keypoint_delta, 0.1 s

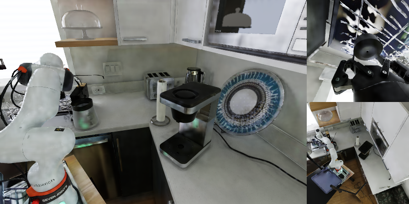R -803 472 1149, -24 94 26, -75 -1 -66, 85. Camera 601, -1 44 90, 100 2 0

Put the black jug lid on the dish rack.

R493509501467497480526498530
